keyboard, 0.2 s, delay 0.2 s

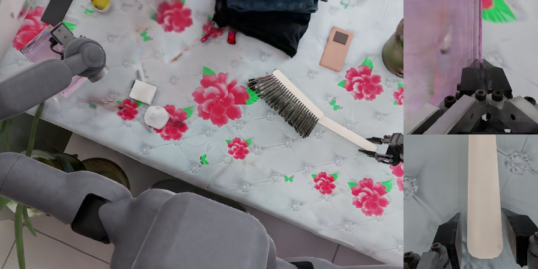R 534 1084 153, -58 77 27, 43 1 90, 38. L -416 997 460, -45 77 46, 71 0 70, 3. Camera 1093, 0 98 17, 100 0 0

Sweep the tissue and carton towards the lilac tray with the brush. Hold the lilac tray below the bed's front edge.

R> a21 w15 q2 x38 L> d3 s21 e8 x3
